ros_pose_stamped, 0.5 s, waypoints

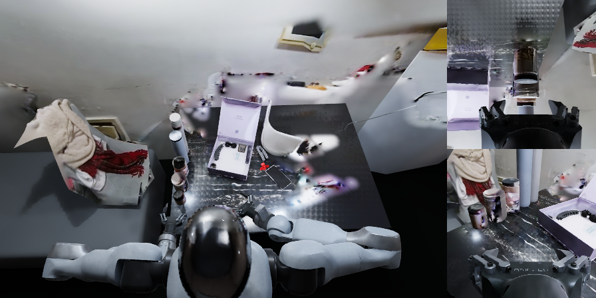R 349 -48 121, 61 61 -51, 71 -71 0, 101. L 325 230 127, 94 -1 -34, 1 100 0, 78. Camera -84 -23 1309, 52 1 -85, 0 -100 -2
right_pose: {position: {x: 0.3489, y: -0.0484, z: 0.1207}, orientation: {x: -0.802, y: -0.332, z: -0.459, w: 0.190}}
right_gripper: {position: 0.1005}
left_pose: {position: {x: 0.3253, y: 0.2299, z: 0.1271}, orientation: {x: 0.002, y: 0.817, z: -0.003, w: 0.576}}
left_gripper: {position: 0.0783}

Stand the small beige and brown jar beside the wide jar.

finished: true
